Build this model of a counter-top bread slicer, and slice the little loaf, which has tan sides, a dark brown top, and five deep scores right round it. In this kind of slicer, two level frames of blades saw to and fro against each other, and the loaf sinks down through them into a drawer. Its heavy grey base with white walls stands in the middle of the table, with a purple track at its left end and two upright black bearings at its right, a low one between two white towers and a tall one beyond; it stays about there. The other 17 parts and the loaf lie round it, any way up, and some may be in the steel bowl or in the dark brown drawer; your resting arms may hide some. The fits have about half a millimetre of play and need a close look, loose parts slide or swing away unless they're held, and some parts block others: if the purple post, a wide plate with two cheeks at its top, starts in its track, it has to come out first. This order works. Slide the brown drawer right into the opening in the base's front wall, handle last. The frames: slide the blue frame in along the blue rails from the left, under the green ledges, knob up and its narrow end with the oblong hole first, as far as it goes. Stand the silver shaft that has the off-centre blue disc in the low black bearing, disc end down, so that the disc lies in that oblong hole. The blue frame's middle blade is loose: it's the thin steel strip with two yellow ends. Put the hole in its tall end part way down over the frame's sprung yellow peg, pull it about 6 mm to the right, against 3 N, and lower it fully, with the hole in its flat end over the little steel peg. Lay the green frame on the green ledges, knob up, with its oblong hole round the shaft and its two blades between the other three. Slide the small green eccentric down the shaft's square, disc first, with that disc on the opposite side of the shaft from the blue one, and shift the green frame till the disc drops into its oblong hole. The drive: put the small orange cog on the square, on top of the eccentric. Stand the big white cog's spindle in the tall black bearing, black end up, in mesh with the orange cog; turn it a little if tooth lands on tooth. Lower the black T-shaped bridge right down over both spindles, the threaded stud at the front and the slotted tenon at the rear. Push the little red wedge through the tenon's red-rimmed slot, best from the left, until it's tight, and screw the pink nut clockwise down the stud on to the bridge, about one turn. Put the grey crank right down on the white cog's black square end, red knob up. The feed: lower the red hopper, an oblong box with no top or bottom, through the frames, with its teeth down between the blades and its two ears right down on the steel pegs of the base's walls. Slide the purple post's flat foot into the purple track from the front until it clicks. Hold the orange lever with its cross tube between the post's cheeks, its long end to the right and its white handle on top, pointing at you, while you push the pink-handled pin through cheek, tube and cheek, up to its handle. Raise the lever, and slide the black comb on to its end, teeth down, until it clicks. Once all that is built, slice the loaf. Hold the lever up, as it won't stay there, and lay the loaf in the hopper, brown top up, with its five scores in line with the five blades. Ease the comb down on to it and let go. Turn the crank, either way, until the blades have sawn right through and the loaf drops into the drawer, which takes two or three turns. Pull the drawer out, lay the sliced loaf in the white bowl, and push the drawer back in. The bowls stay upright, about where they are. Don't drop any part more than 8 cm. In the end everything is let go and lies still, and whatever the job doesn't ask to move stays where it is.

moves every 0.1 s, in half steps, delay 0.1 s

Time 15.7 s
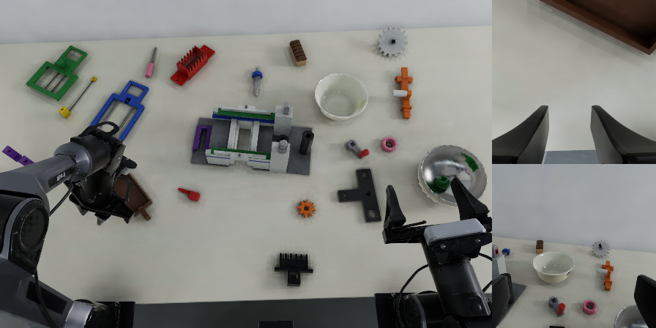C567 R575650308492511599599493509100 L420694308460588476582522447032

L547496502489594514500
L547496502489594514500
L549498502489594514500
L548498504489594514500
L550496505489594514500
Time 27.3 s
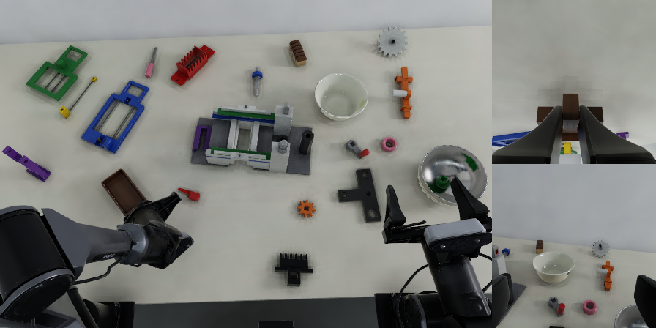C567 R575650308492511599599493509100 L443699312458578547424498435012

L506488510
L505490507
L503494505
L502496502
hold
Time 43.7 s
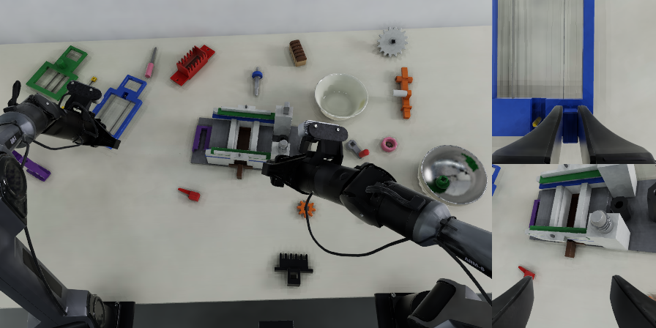C567 R519667324457575550588547505061 L418696357515594531590499457012

L554474487498592502490
L561474483498602500490
L565476482499602496490
L566482480499602494490
L570488481499602496490
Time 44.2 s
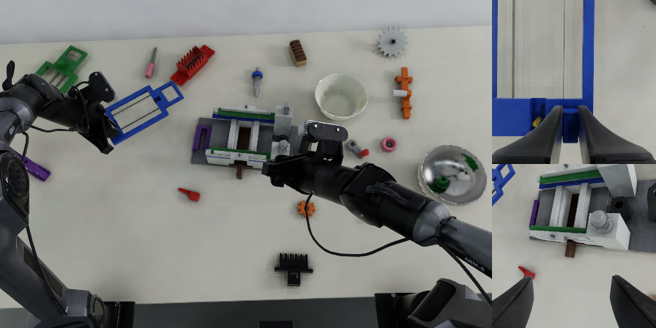C567 R519667324457575550588547505061 L428688357531593518550501413012

L575492484498604498490
L584508492497582503490
L589522497496560507490
L562524497496532507490
L531520497495514503490
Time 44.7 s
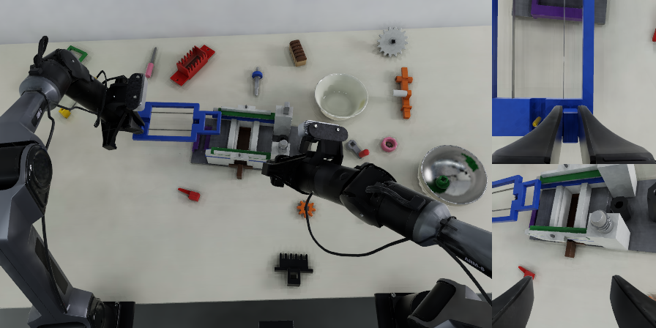C567 R519667324457575550588547505061 L444686357534594500494503400012

L507516495496504501490
L497514497
L499514496
L499514496
L499512496
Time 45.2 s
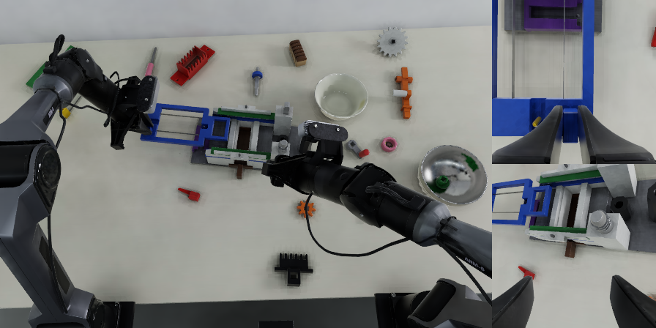C567 R519667324457575550588547505061 L447688356533594498489502401012

L498506498
hold
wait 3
L505504497498502498490
L511510494497502495490
L509508496
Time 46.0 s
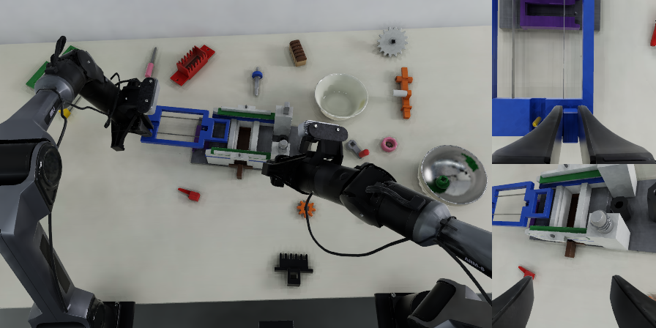C567 R519667324457575550588547505061 L447689356533594497489501401012

L509504498
L515502497
L521500496
L526500495
L528500496
L526500495
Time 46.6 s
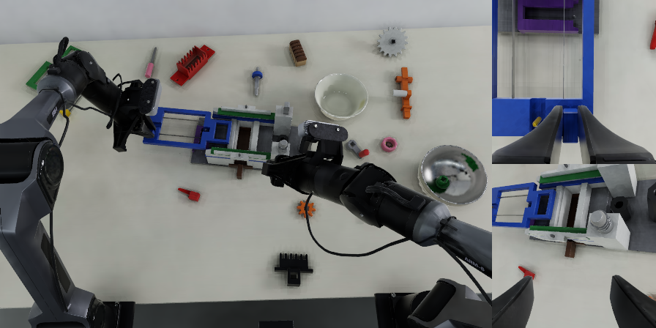C567 R519667324457575550588547505061 L448690356534594496489500401012

L526502495
L526500495
L523500497
L519500498
L513498499
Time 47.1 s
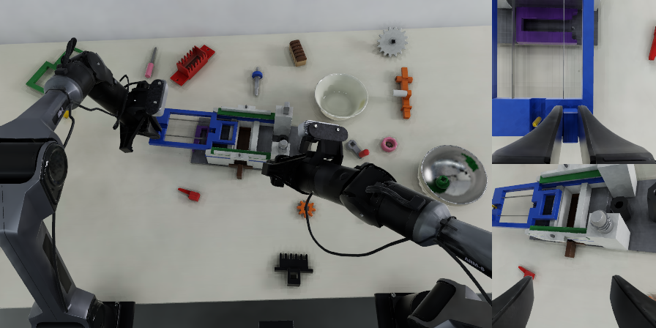C567 R519667324457575550588547505061 L451690355535594495489499401012

L511498498
L511498498
L511498498
L509500498
L506498499
hold
